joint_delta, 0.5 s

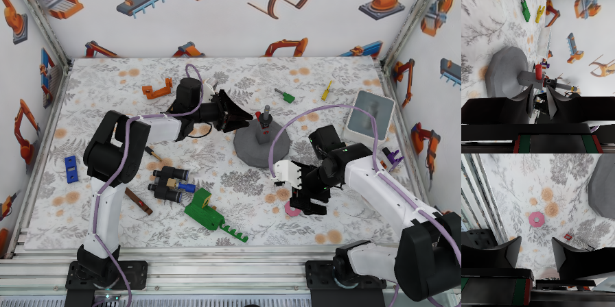R joints 19 70 45 -55 -22 -64, 185 -213 74, 3 40 -92, 100 -9 0, 71. L joints -26 127 77 25 44 -70, 425 -56 105, 31 -91 -28, 8 -27 96, 29. Camera -177 -3 948, 50 -1 -87, 0 -100 1

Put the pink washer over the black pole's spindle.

R470476466528439503501 L500500500500500500501
